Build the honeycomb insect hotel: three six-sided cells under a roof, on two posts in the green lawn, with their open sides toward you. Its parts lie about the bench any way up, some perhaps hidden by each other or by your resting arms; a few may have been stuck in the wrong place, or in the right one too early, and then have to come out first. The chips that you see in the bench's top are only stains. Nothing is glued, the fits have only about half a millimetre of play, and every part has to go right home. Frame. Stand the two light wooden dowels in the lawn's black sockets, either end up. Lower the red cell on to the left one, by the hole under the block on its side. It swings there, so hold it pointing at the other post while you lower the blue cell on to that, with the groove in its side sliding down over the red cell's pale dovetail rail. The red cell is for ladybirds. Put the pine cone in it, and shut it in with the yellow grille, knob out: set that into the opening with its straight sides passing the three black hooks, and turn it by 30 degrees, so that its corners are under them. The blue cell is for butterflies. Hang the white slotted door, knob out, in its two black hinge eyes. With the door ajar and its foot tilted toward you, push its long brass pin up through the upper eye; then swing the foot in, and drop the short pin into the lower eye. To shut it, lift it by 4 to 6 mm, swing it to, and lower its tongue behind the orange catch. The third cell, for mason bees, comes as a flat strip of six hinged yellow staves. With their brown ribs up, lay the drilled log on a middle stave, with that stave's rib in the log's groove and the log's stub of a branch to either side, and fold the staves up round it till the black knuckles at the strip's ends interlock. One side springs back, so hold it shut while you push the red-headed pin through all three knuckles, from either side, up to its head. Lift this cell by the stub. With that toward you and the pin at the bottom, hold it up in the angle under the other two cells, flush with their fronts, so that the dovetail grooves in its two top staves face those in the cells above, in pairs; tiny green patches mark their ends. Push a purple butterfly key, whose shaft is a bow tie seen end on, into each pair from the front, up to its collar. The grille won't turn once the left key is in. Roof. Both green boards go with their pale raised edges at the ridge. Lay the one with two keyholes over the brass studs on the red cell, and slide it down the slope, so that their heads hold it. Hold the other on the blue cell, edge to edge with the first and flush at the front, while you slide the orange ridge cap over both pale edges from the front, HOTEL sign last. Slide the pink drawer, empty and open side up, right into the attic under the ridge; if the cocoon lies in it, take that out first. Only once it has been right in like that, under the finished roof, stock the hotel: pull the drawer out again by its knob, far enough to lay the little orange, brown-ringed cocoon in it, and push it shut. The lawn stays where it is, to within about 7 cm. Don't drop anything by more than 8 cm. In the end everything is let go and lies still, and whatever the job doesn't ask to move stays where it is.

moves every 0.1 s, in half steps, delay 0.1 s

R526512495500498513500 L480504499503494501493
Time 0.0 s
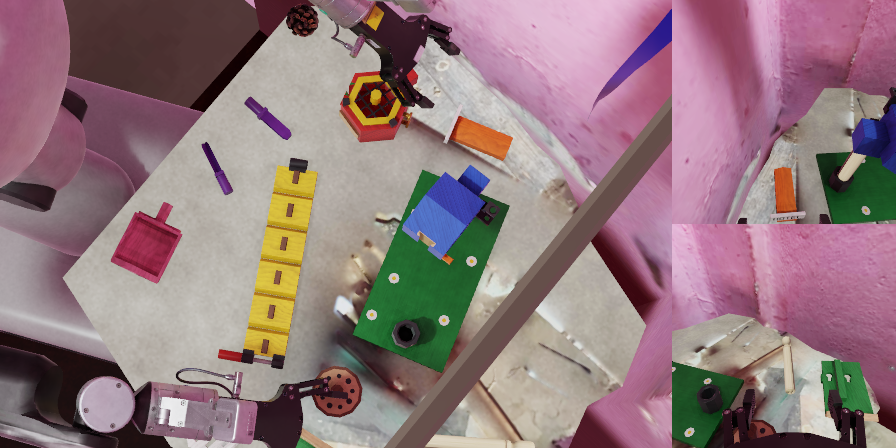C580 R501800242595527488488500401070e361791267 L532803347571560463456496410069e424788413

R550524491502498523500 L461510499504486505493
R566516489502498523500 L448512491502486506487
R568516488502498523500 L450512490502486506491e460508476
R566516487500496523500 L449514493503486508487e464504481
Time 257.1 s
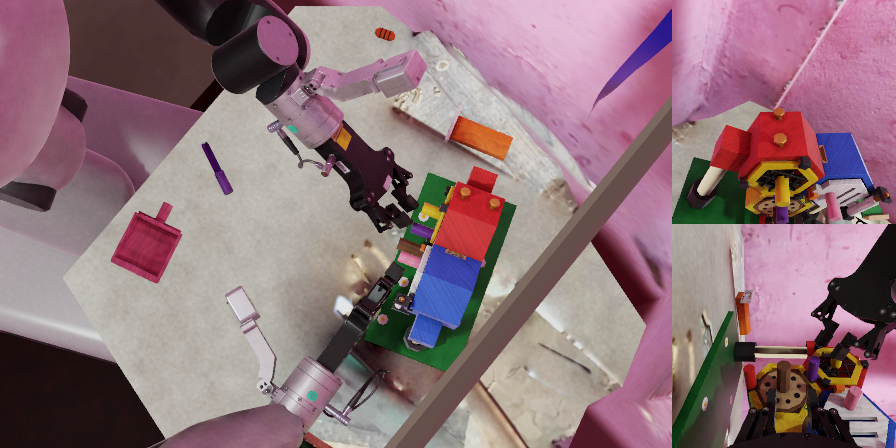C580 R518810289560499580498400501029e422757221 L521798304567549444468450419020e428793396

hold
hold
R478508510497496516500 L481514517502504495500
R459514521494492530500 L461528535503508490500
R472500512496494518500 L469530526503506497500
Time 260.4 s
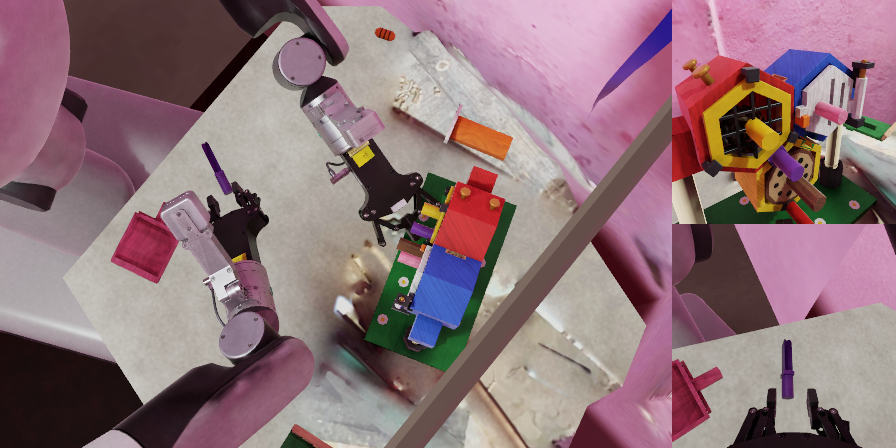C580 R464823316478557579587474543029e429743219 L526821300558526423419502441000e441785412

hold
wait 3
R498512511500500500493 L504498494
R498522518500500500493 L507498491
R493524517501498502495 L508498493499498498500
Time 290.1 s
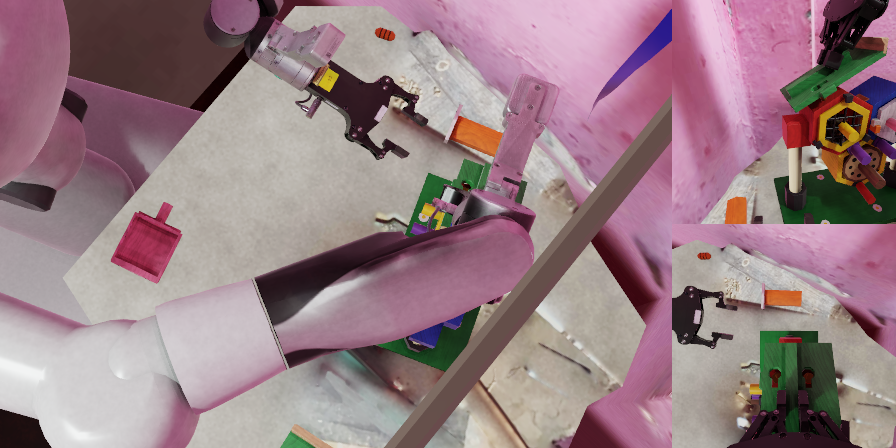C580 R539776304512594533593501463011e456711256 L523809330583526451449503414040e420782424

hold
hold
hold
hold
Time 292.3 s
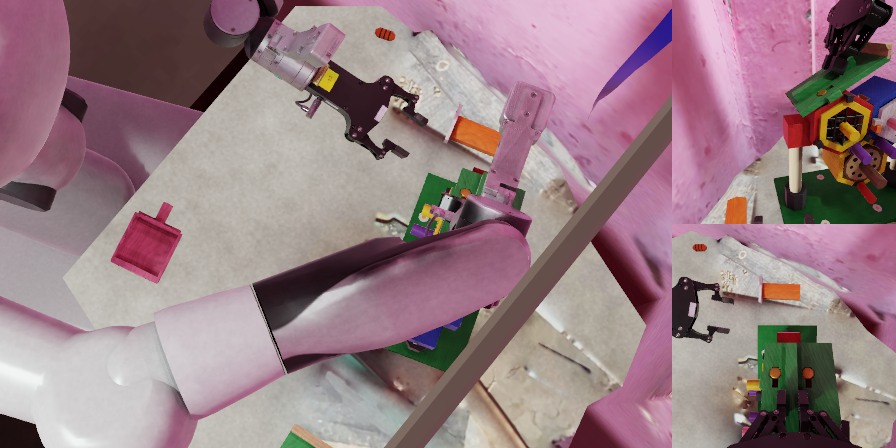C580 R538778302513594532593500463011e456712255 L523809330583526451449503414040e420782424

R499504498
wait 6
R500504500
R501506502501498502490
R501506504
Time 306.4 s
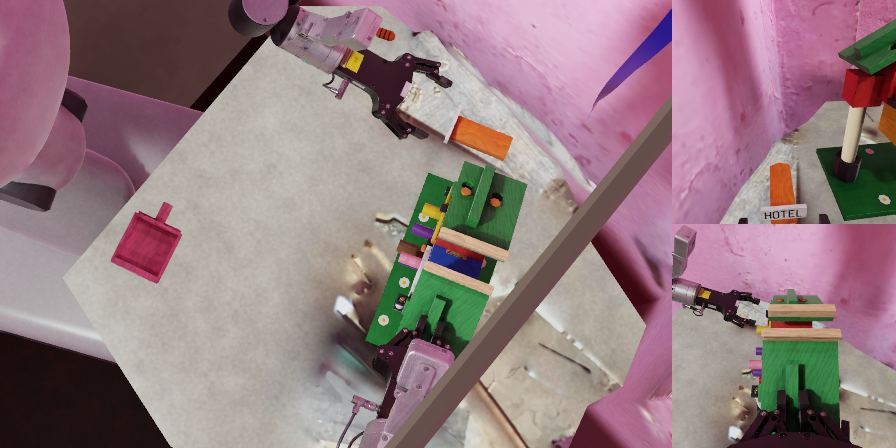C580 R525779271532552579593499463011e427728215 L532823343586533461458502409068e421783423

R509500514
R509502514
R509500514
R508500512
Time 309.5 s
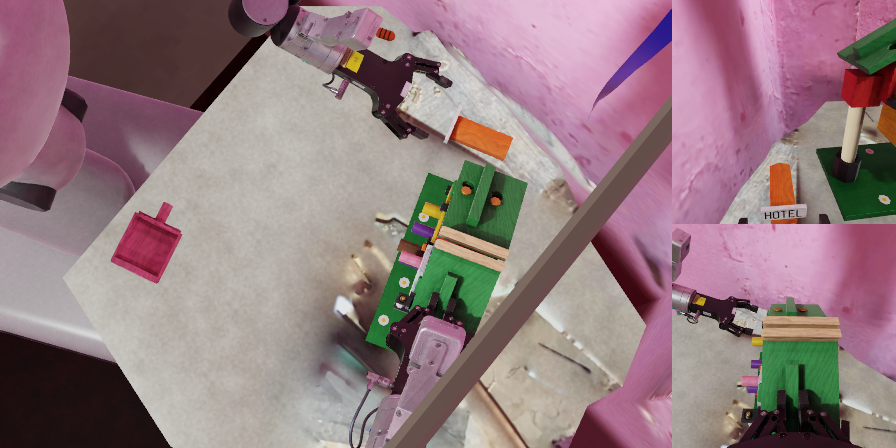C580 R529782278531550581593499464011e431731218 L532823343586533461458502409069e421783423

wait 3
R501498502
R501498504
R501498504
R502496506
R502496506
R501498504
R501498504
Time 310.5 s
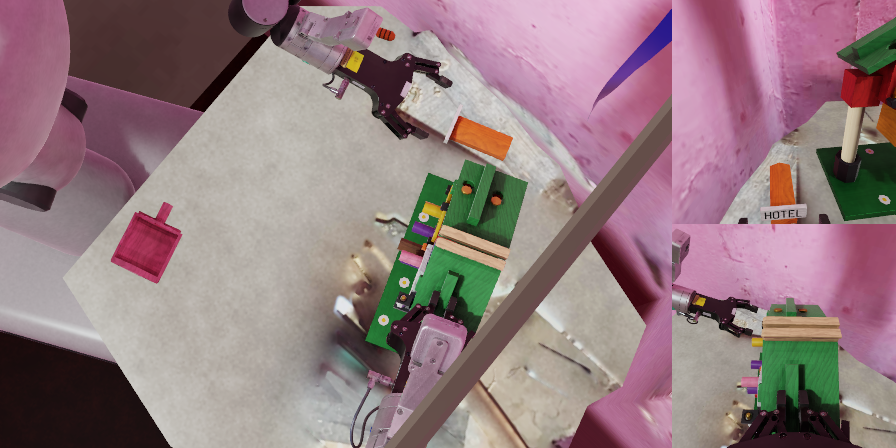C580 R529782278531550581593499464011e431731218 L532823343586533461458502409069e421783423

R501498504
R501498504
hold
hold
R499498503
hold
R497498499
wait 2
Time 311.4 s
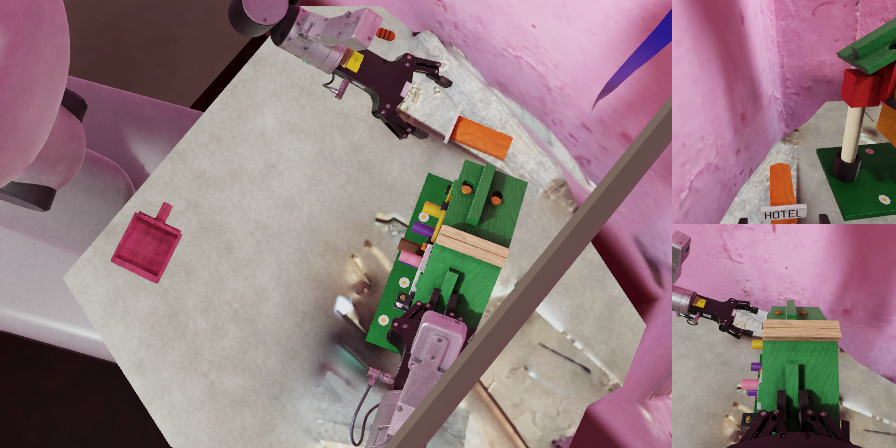C580 R529781278531550581593499465011e431730218 L532823343586533461458502409069e422783423

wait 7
L513512493
L521520488503502501500
L519520489
L516514492
L514514493
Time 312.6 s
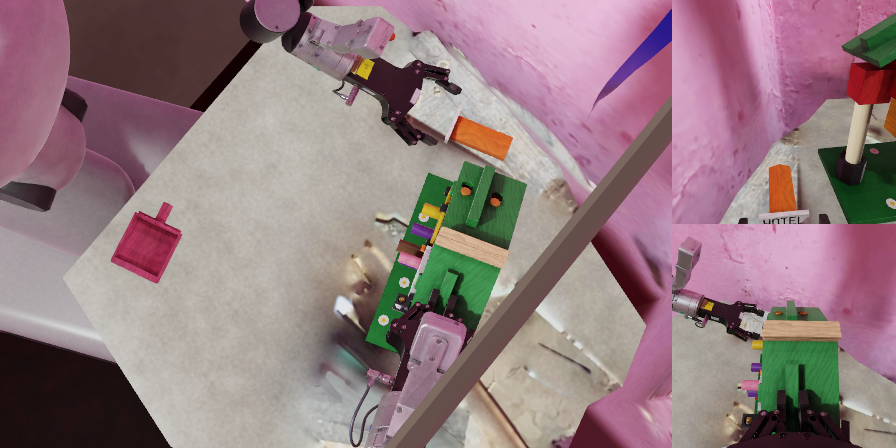C580 R529781278531550581594499465011e431730218 L536826342585534461457502410069e424784421

L513512493
L509510495
L509508495
L511506494
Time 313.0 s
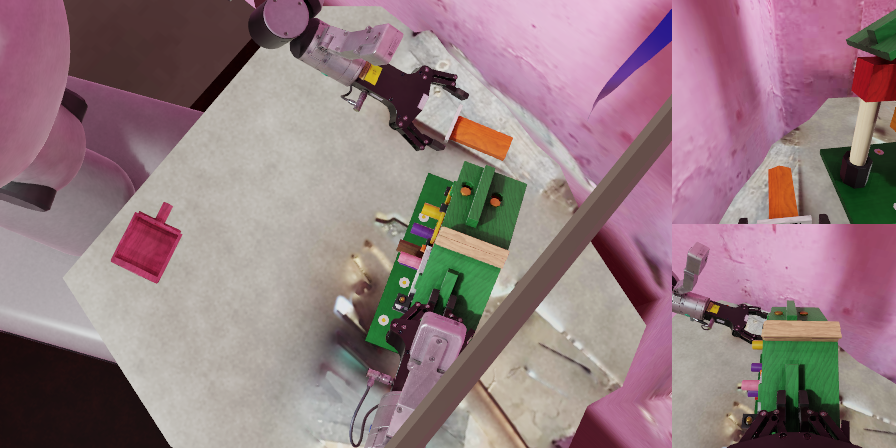C580 R529781278531550581594499465011e431730218 L538828341585534461457502410069e426785419

L512506492
L507506495
L501504497
hold
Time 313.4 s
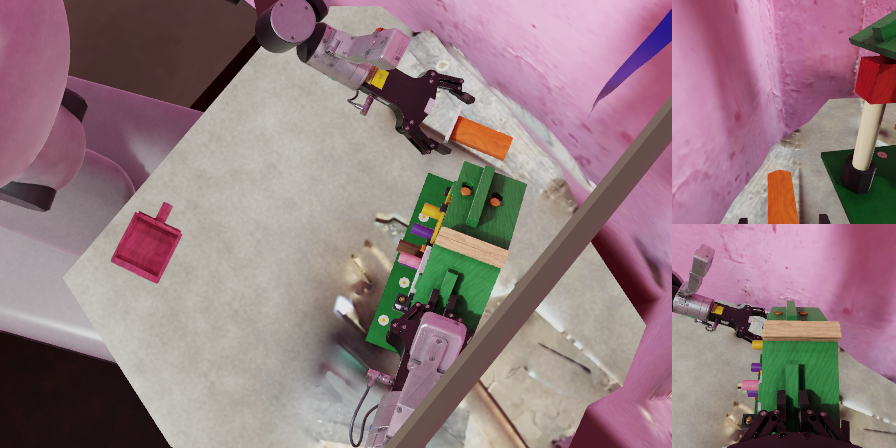C580 R529781278531550581594499465011e431730218 L540829339585534461457502410069e427786417

L500504500500500500460
L500504500500500500460
L498504501501500502460
L497502499501500502460
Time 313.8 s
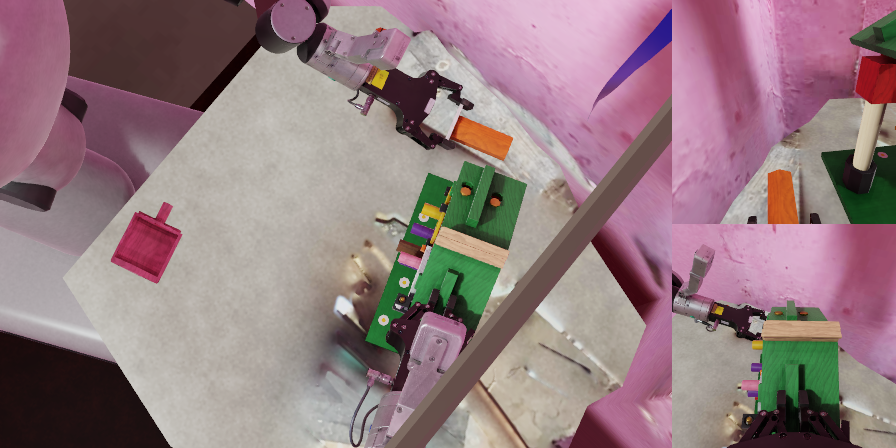C580 R529781278531550581594499465011e431730218 L540829339585534461458502410052e428786417

L498502501500500500460
L498502501500500500460
hold
hold
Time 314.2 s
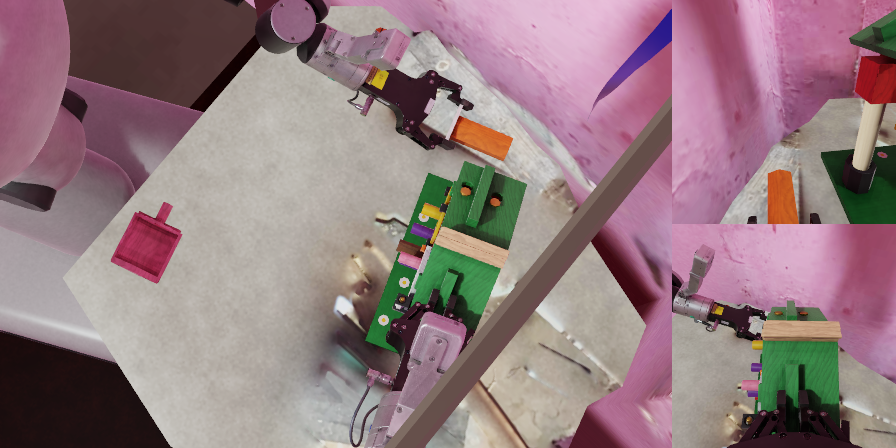C580 R529781278531550581594499465011e431730218 L540829339585534461457502410052e427786417

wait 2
L498474501
L498446501
L500424500
L496420499498500494490
L480416492495500487490
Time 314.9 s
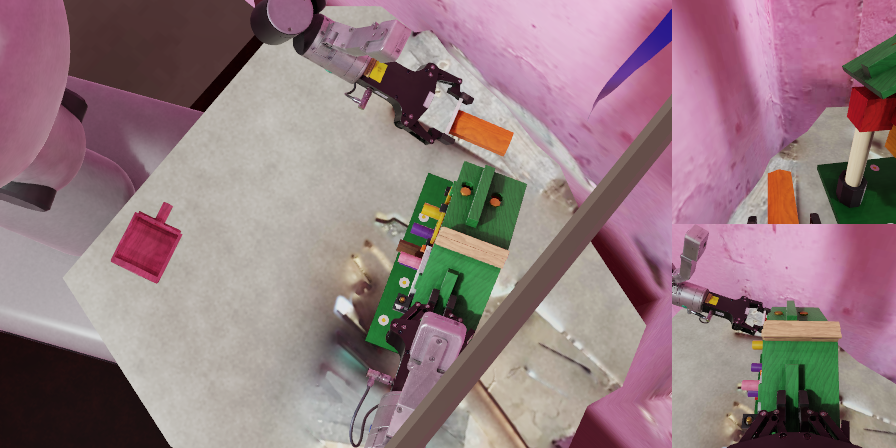C580 R529781278531550581594499465011e431730218 L539819339585535461457502410052e426785420

L466414489493498481490
L452412483492498477490e455500503
L443410478491498476490e451500500
L441408478488498477490
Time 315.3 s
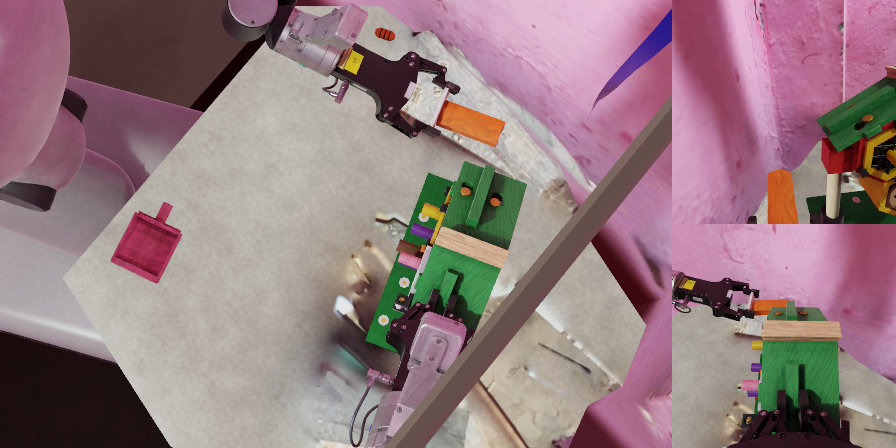C580 R529781278531550581594499465011e431730218 L531801337590520461459505409052e421784422

L441408477488498477490
L441414472491498480490
L443418465491500482490
L453428447495500493490
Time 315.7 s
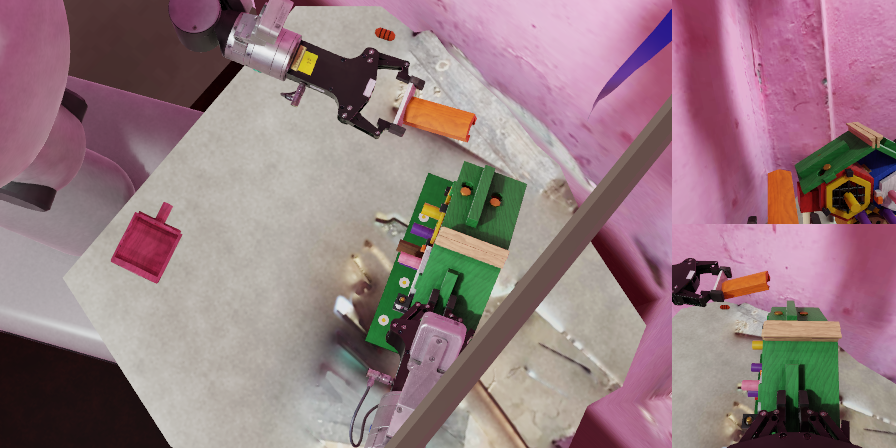C580 R529781278531550581594499465011e431730218 L520783332592503462462506408052e414784420

L460442429499500504490e489536427
L471448425499500509490e496540412
L479460429499500515490
L487466439500500513490
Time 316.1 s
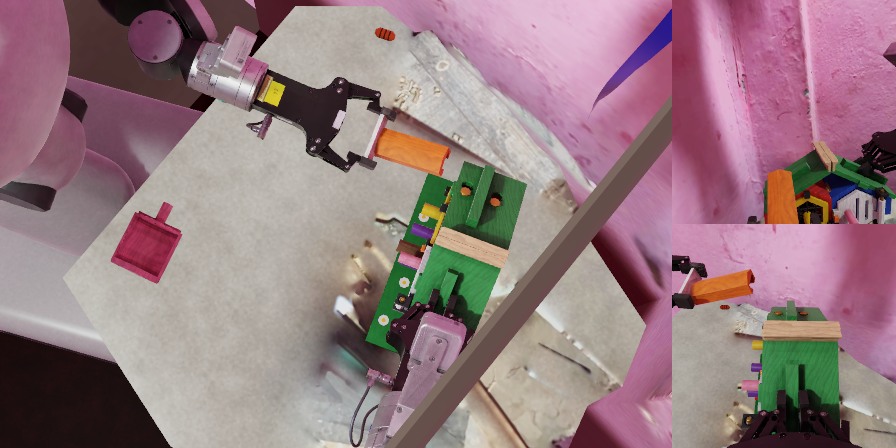C580 R529781278531550581594499465011e431730218 L512774318592509462461506408052e412789409

L489470446500500513490
L490480455503500514490
L493480462502500512490
L496484470501500508490
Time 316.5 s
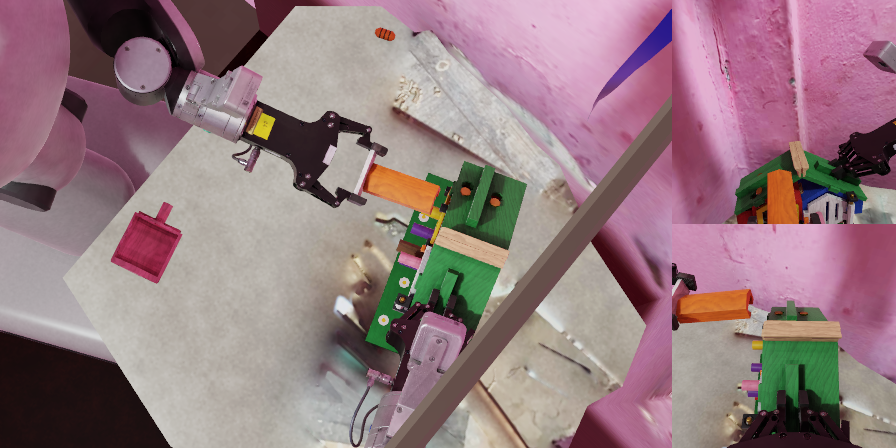C580 R529781278531550581594499465011e431730218 L509771308590521463461505408052e414793393

L498488482
L498494484500500506490
L500496483503498509490e526502472
L500492483501498508490e531502474
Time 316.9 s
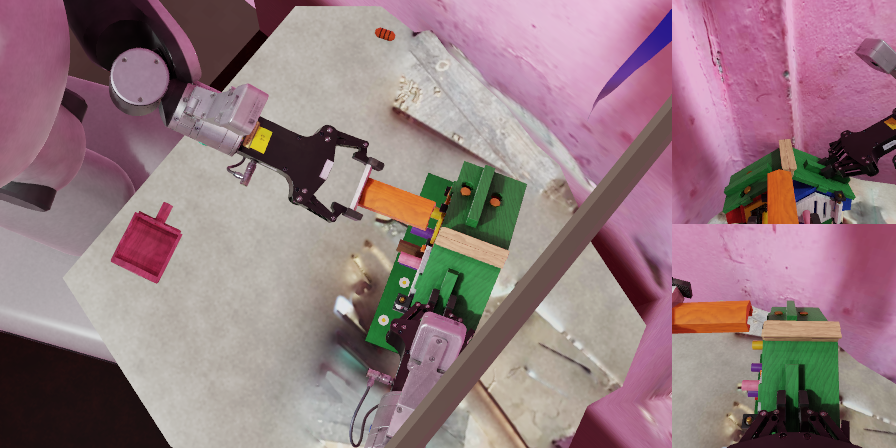C580 R529781278531550581594499465011e431730218 L508771305589527463461504408052e415794386

L503490484501500504490
L501494485502500506490
L501494485502500506490
L502492487499500504490e524500485
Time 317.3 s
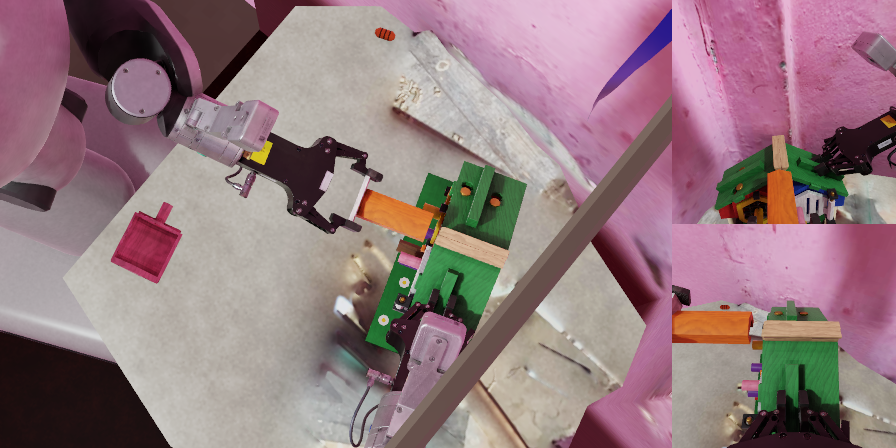C580 R529781278531550581594499465011e431730218 L508771301587533464461505408052e418794380

L502494495e525500498
L504492499
L503496501
L503496501
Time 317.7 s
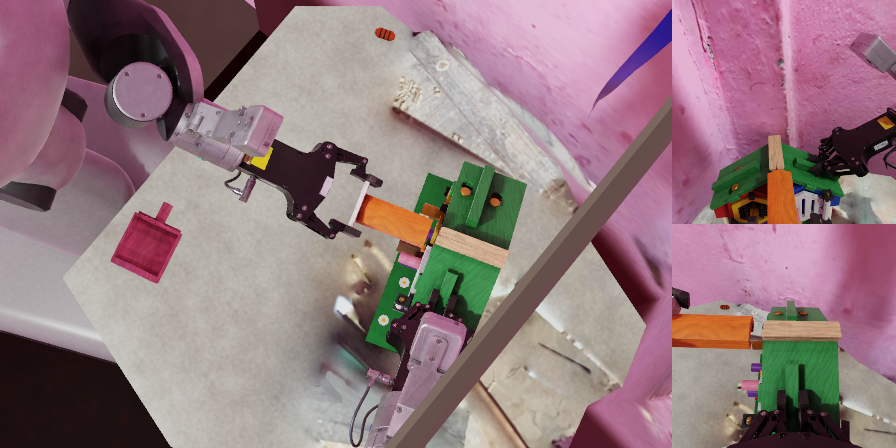C580 R529781278531550581594499465011e431730218 L508770300587534464461504408052e421794378

L503496501
L503496501
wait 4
L504498499500498500490
L508496499499496503490
L509496497
L507498495499498503490e529498498
L503500497e534500507
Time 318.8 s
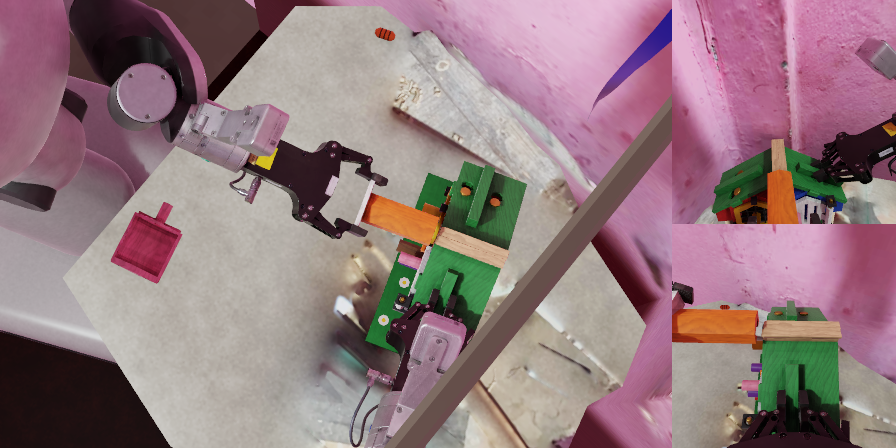C580 R529781278531550581594499465011e431730218 L509769300587535466463502407052e422794377

L504498499
hold
hold
hold
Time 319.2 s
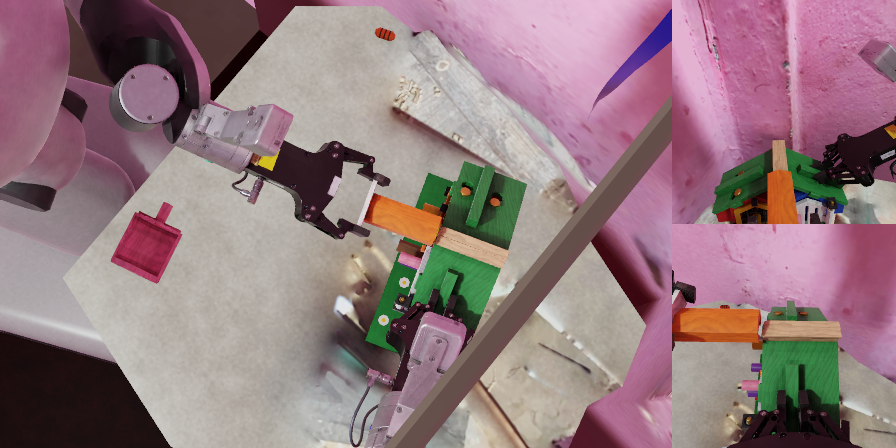C580 R529781278531550581594499465011e431730218 L510769300587535466463502407052e425794378

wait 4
L499502498498502501490
hold
hold
Le517500507
Le517500507
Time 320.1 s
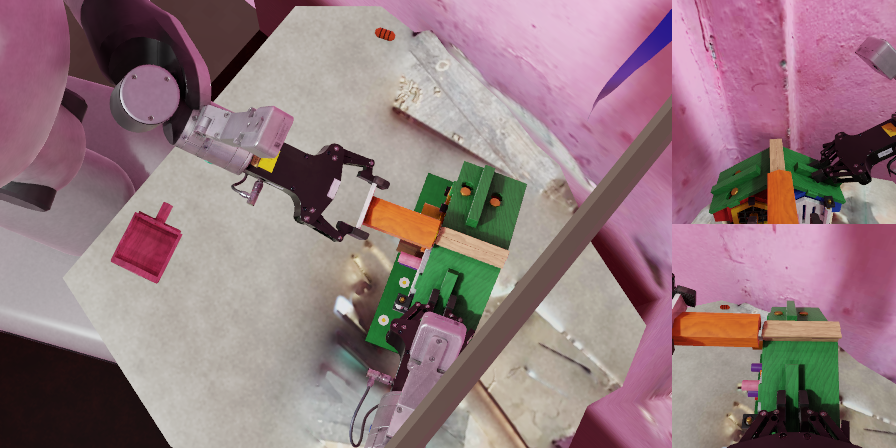C580 R529781278531550581594499465011e431730218 L509770300587535465462502407052e426794378

L500496500
hold
hold
hold
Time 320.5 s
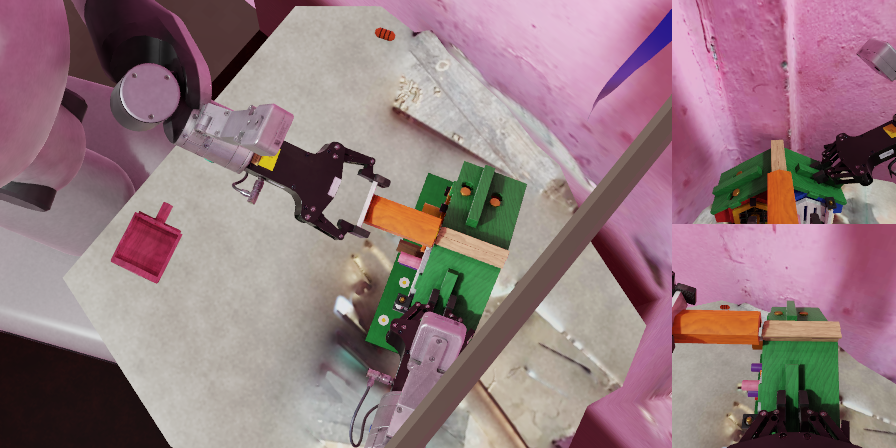C580 R529781278531550581594499465011e431730218 L509769300587535465462502408052e427794379

hold
hold
hold
hold
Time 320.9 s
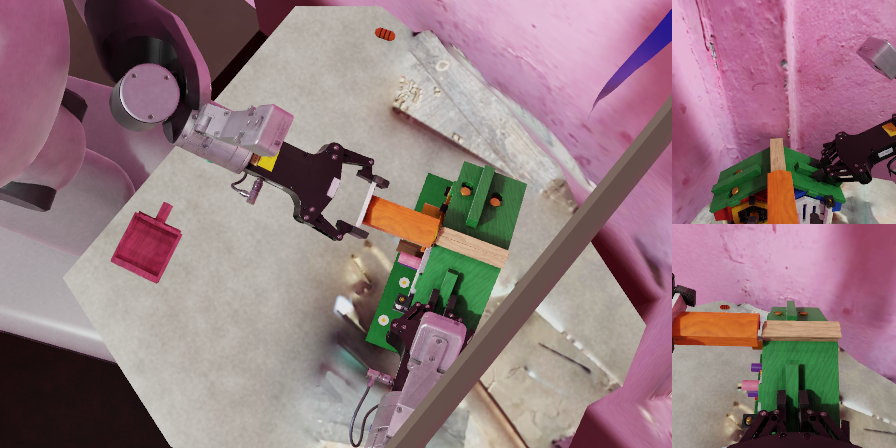C580 R529781278531550581594499465011e431730218 L509769300587535465462502408052e427794379

L504498499
L506498498
L508500499
L508502497
L509502497
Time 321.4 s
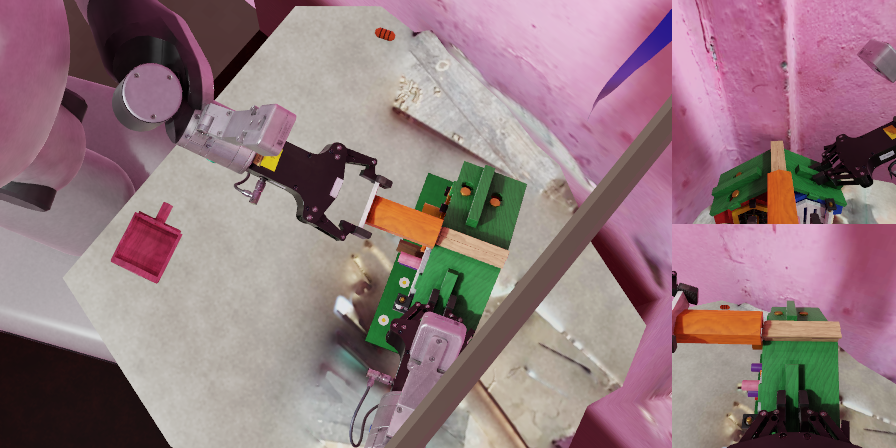C580 R529781278531550581594499465011e431730218 L510769300587535465462502408052e429794379

L511502496e523496498
L511500496e527496499
L513500495
L513500495
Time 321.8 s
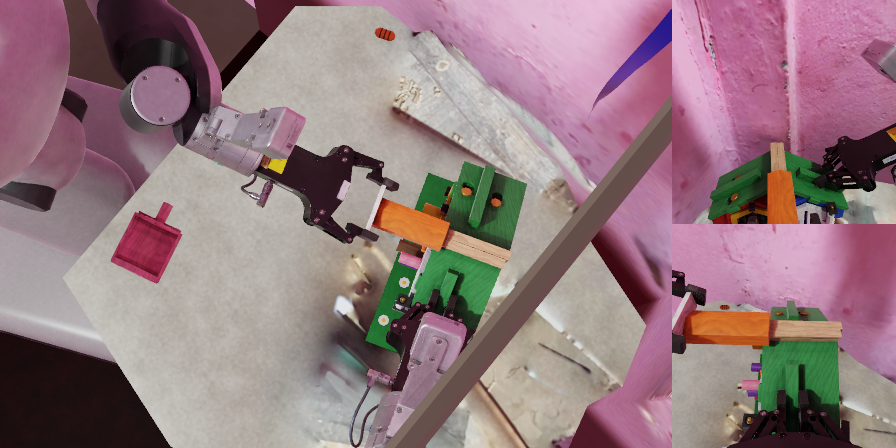C580 R529781278531550581593499465011e431730218 L512769299587535465462501408052e431793379

L513500495501498502490
L511500496
L511500496e518496496
L513500495e523496500
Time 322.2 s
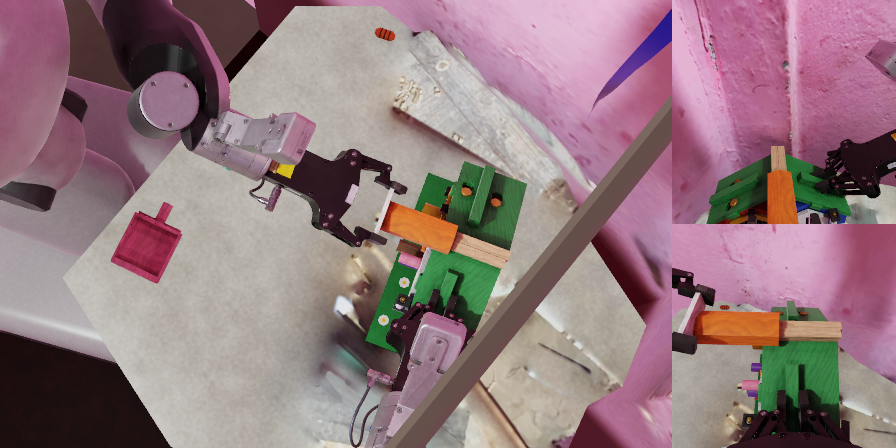C580 R529781278531550581593499464011e431730218 L514769298587536465463501407052e433793378

L511500496
L511500496
L513500495
L512500498
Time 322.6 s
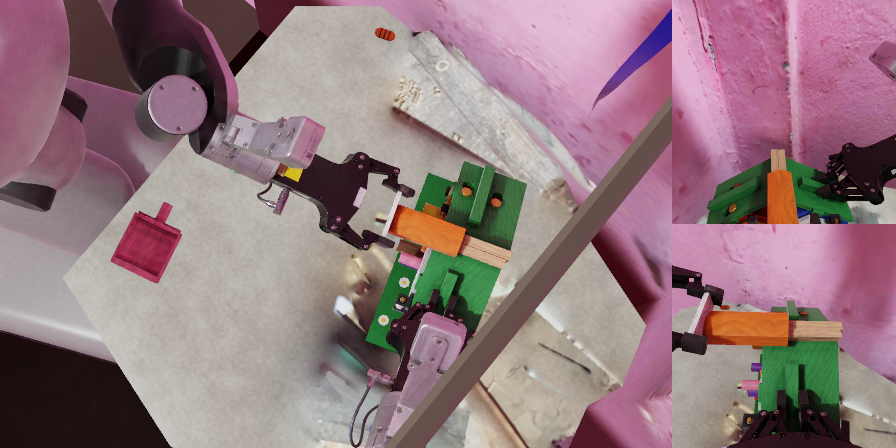C580 R529781278531550581593499464011e431730218 L516769297587536466463502407052e436792377

L511500496
L513500495501498502490
L511500496
L511502496e522494501
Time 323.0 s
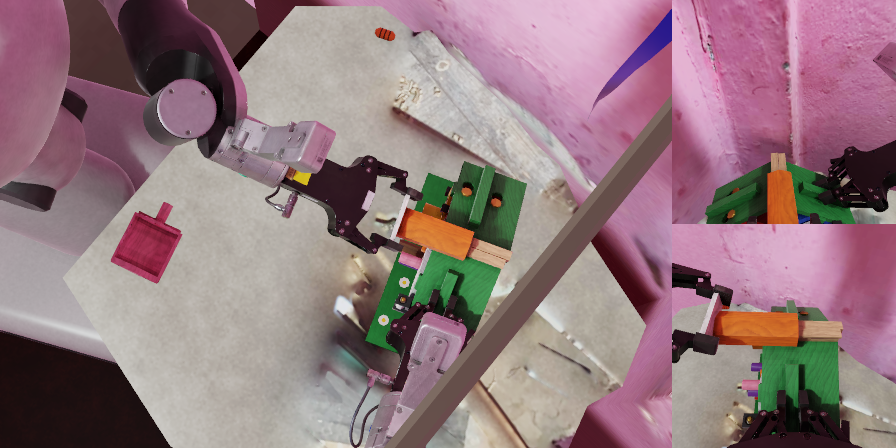C580 R529781278531550581593499464011e431730218 L518769296587536466463502407052e438792376

L516502497e525494506
L515500499
R498500505 L513500500501498497490
L516500498
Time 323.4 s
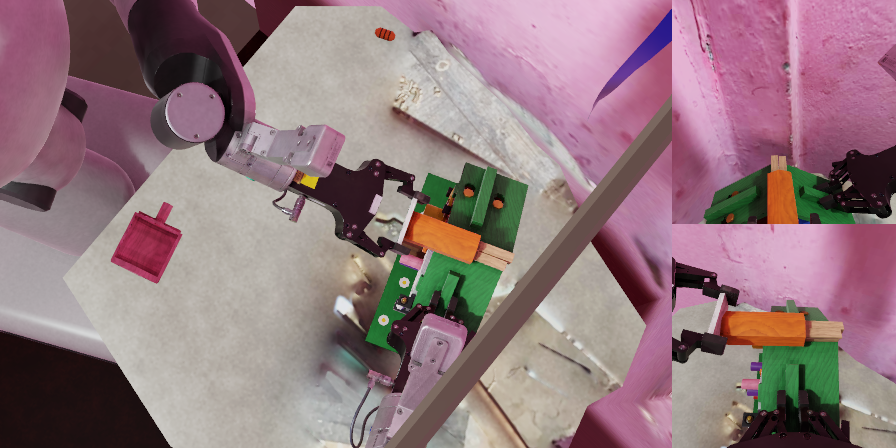C580 R529781278532550580593499464011e431730218 L520769295587536466463501407052e441791376

L515500499502500499490
R498500505 L500500500
R496500506 L500500500
R496500506
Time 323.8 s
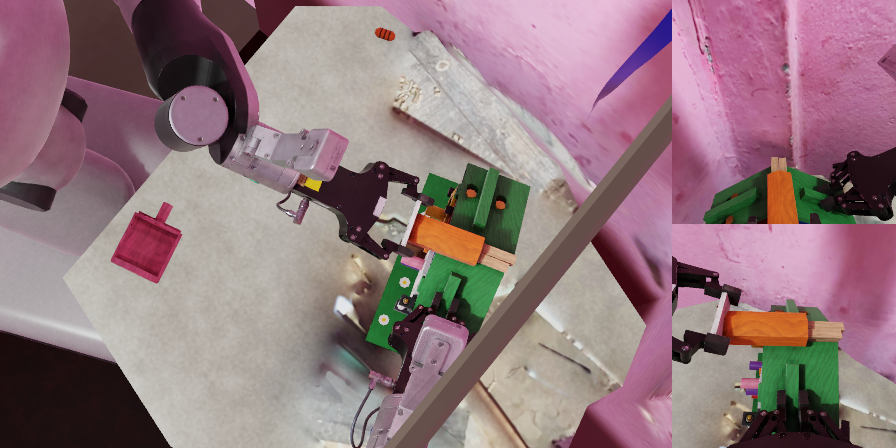C580 R529781278532550580593498463011e431730218 L521769295587536466463502407052e442791376

R498500505
R498500505
R498500505 L501500502
R498500505 L499500504
R498500505 L499502504
L498502505
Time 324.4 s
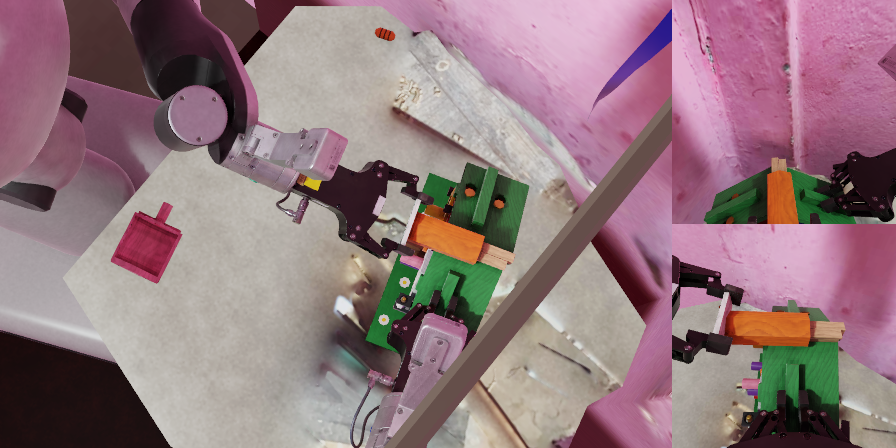C580 R529781278531550581593499464011e431730218 L521769295587536466463503407052e442791376

L497502503
hold
Le507498508
Le507498508
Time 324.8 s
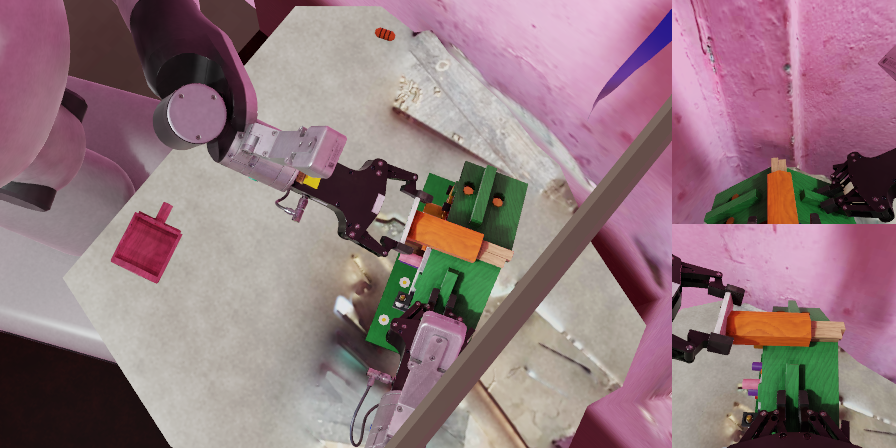C580 R529781279531550581594499465011e431730218 L521769296587536466463502407052e441791377

hold
hold
hold
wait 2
L501500502498502501490
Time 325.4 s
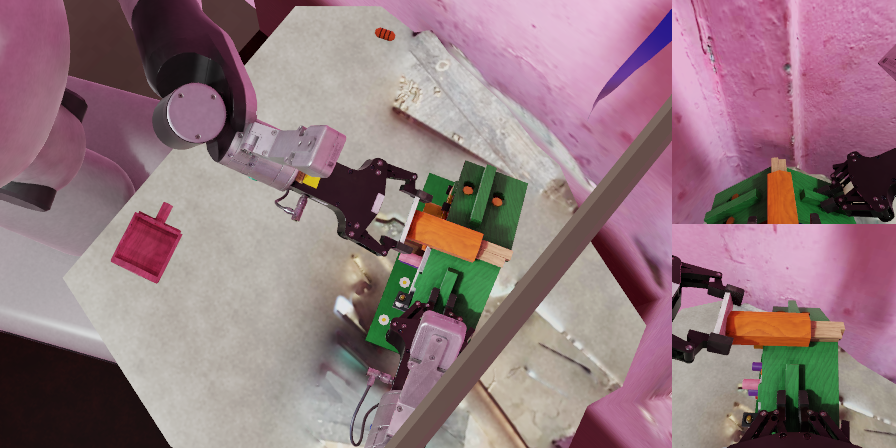C580 R529781279531550581594499465011e431730218 L521769296587536466463502407052e442791377

hold
L501500502497502499490
L501500502495502498490
hold
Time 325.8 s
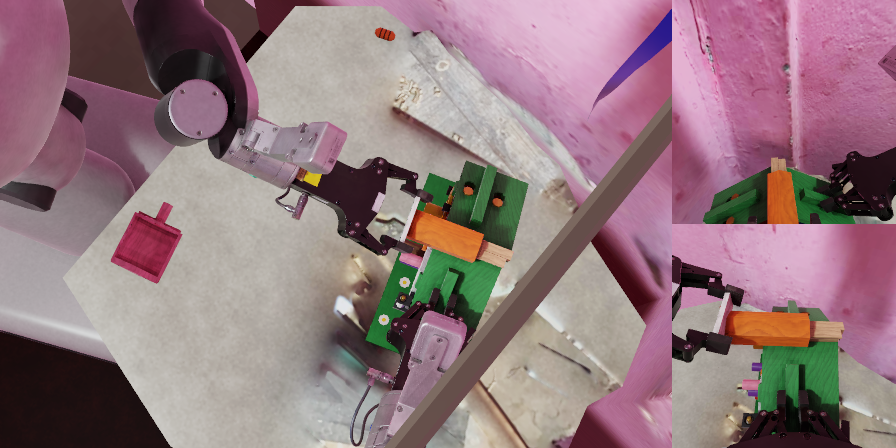C580 R529781279531550581593499465011e431730218 L521769296587535465462501407052e443791379

hold
hold
hold
hold
hold
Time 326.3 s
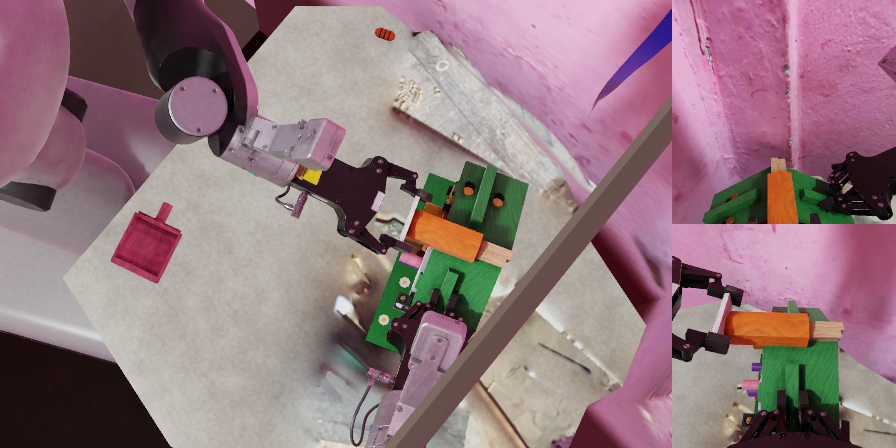C580 R529781279531550581593499465011e431730218 L521769296587535464462500408052e443791380

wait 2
L502500499
L506500498
L509500497
L511500496
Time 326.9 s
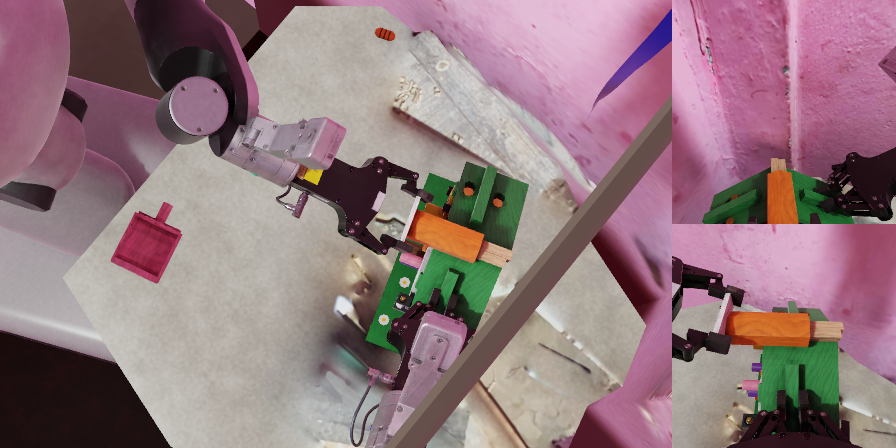C580 R529781278531550581593499465011e431730218 L521769296587534464462500408052e443791380

L513498495
L513498495
L515500495
L515500495
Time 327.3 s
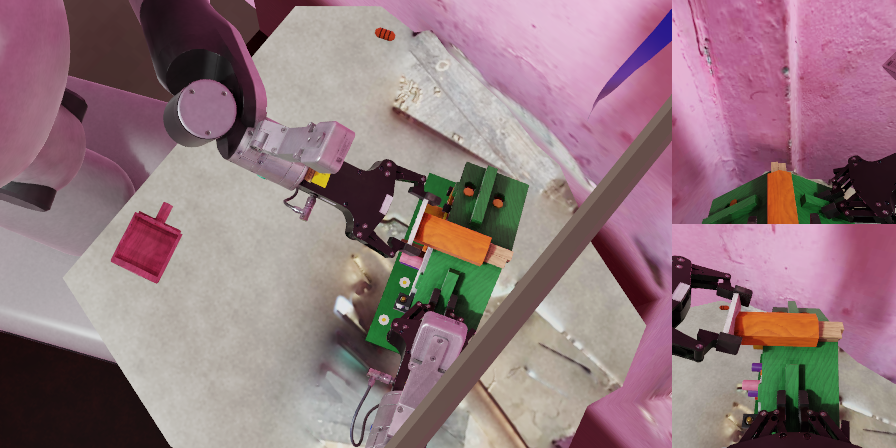C580 R529781278531550581593499464011e431730218 L523769295587534464461500408052e444790380

L515498495
L515498495
L515498495e518494504
L515498495e518494504
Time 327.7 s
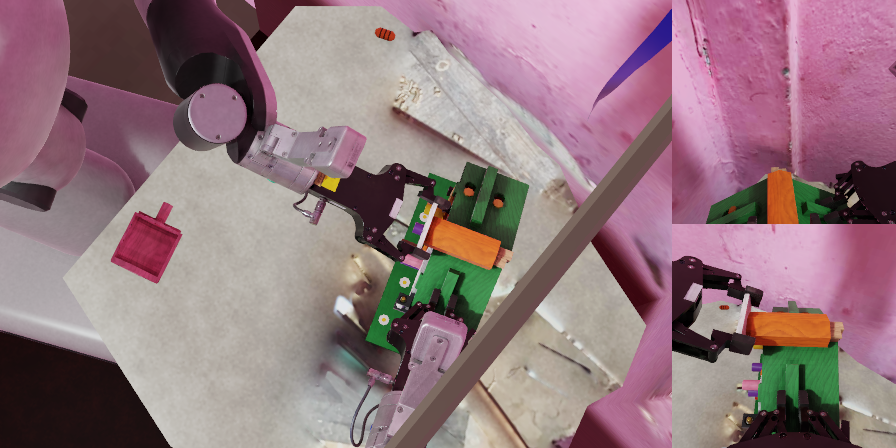C580 R529781278532550581593499464011e431730218 L526769294587534464461500408052e446790379

L516498497
L500500500
L500500500
hold
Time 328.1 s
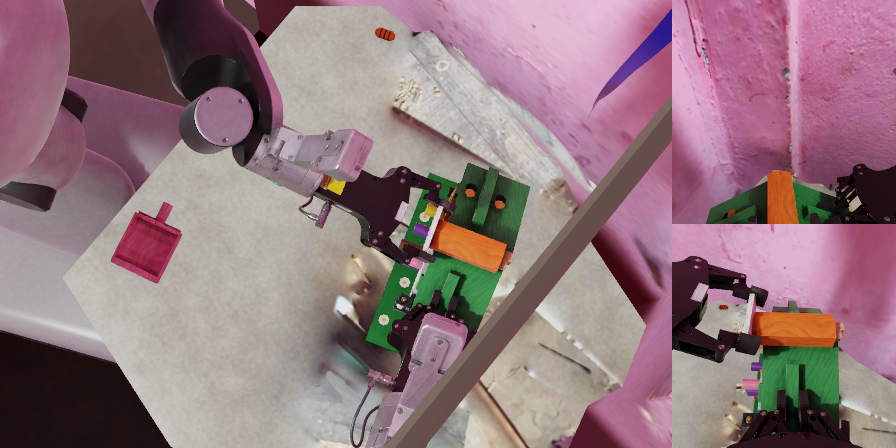C580 R529781278532550581593499464011e431730218 L527769293587534464461500408052e448789379

hold
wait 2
L504500499
L506500498
L506500498
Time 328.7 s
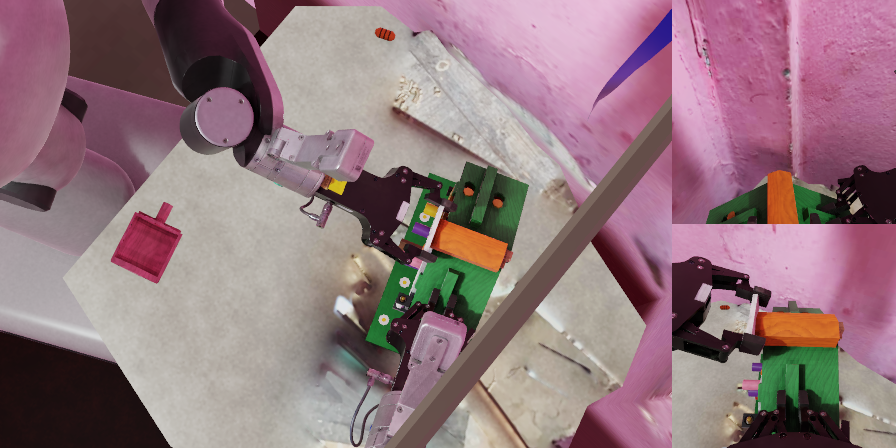C580 R529781278531550581594499465011e431730218 L527769293587534464462500408052e448789379

L508500497
L508500497
L508500497
L506500498
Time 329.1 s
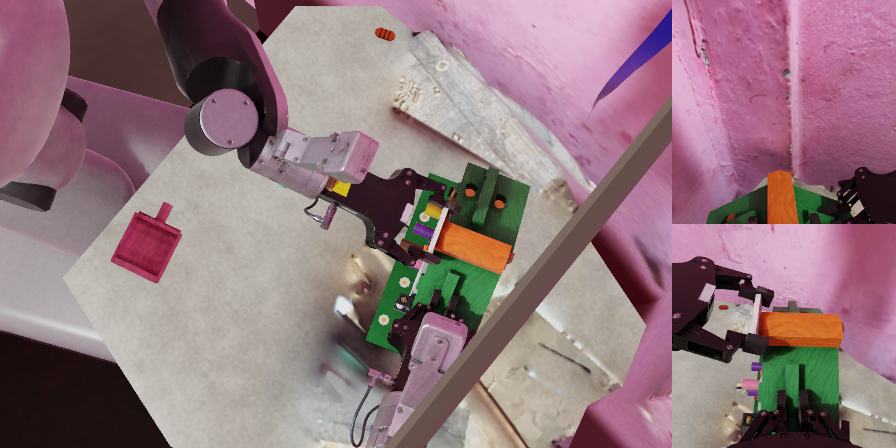C580 R529781278532550581593499464011e431730218 L528769293587534464461500408052e449788379

hold
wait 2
R500500500 L502500499
R502500499 L504500499
R504500499 L506500498
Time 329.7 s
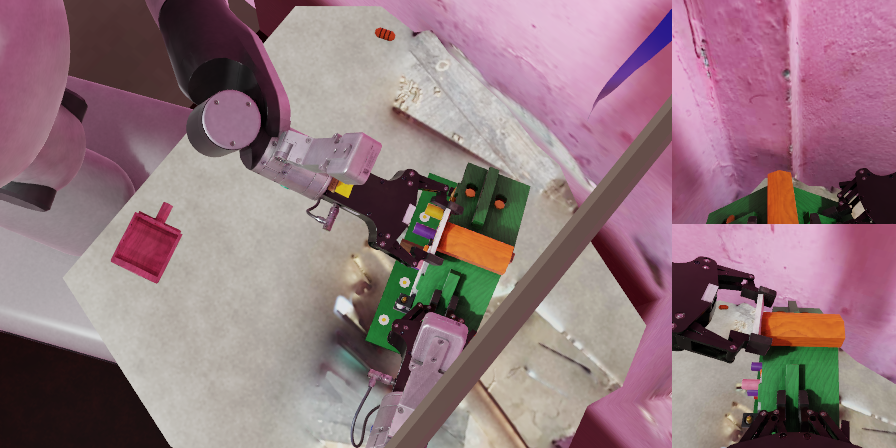C580 R529781278532550581593499464011e431730218 L529769293587534464462500408052e449788378

R504500499 L508500499
R506500498 L508500499
R506500498 L506500500
L504500501
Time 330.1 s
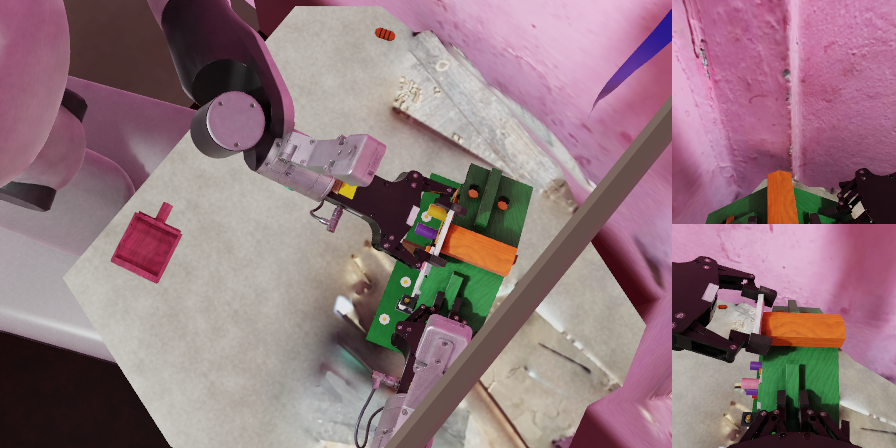C580 R530781278531550581593499464011e432730219 L530769292587534464461500408052e450788378

hold
hold
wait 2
R500500500501500502490 L504500501501500502490
L504500501501500504490
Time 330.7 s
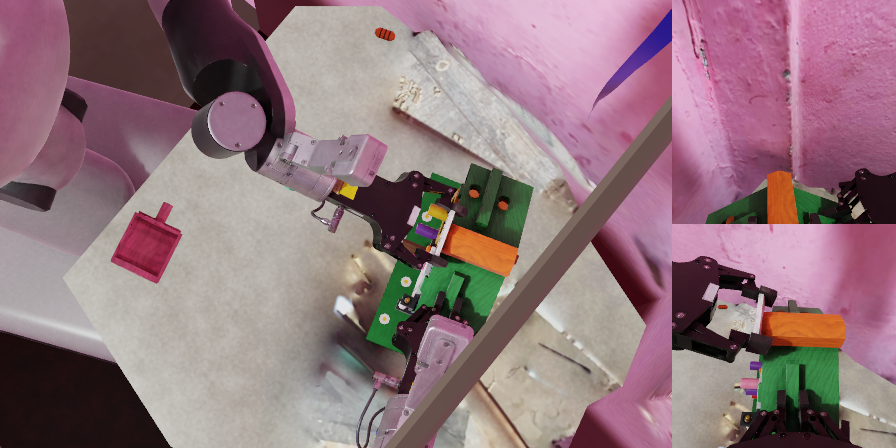C580 R530781278531550581594499465011e433731219 L530769292587534464461500408052e450788378

R500500500501500504490
hold
hold
hold
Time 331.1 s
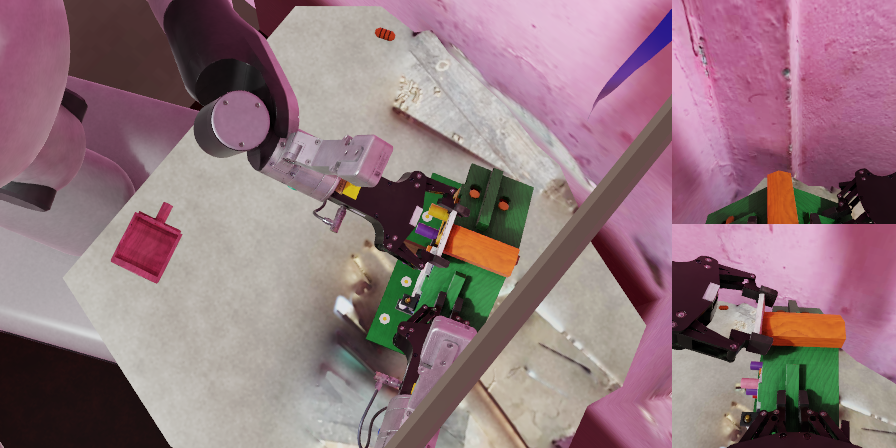C580 R531781278531550581594500465011e433731220 L531769292586536464461500408052e450788377

hold
L502502499501500502490
R502502499
R502502499501500502490 L504502499501500504490
L504502499
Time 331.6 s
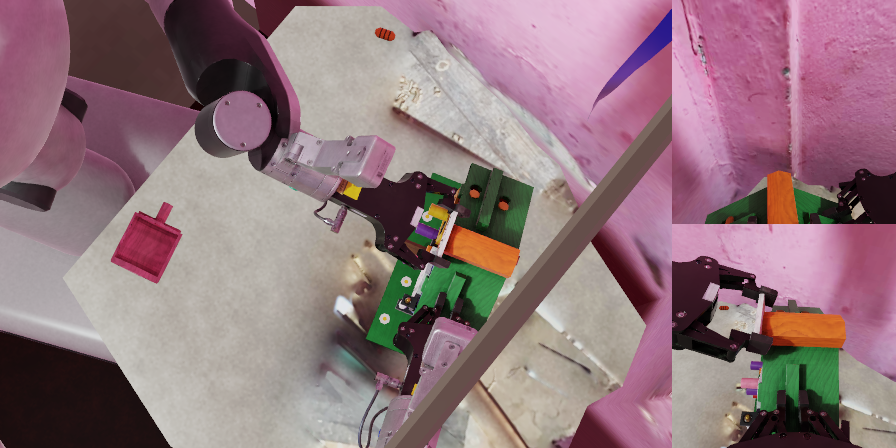C580 R531781277530550581593501464011e433731220 L531769292586537464461500408052e450788377

Le511496502
Le510496505
hold
hold
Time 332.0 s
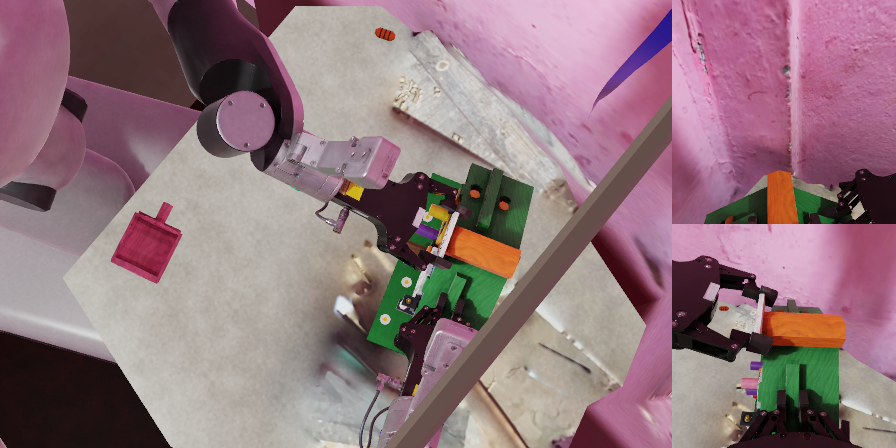C580 R531781277530550581593502464011e434731220 L531769292585538464461500408052e452787376

hold
R499500503 L499502503
R497500503 L497502503
R497500503 L497502503
R496500501
R496500501501500502517 L498502501502500499516
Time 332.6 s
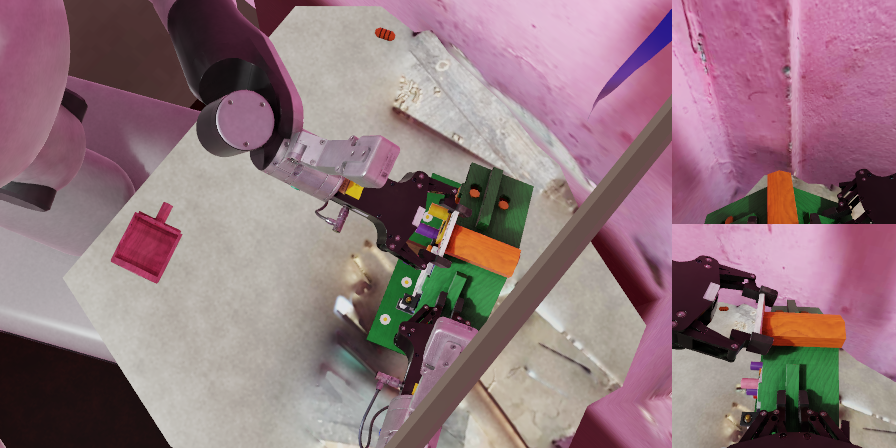C580 R531781278530550581593501464011e433731220 L531769292585538464461500408052e452787377

R496500501501500502517 L498502501502500499517
R498500501501500502513 L498502501500500500514
R502500495
R502500495
